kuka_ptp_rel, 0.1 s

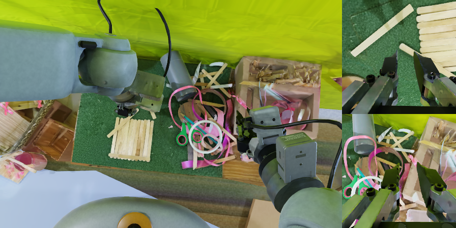R joints -68 14 22 139 93 -40 42, 413 -230 178, 66 16 -74, 30 -95 6, 21. L joints -45 -75 103 -92 -62 41 32, 430 30 42, -1 -2 -100, -99 16 1, 19. Camera 272 -83 757, 20 2 -98, 10 -100 0

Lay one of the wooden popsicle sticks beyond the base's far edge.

R: PTP_REL {A1 7.69, A2 -0.12, A3 -8.10, A4 0.22, A5 2.90, A6 -0.02, A7 2.98}
R: GRIP(19.8)
L: PTP_REL {A1 -1.55, A2 -0.85, A3 1.99, A4 -0.93, A5 -7.22, A6 0.34, A7 -4.79}
L: GRIP(20.0)
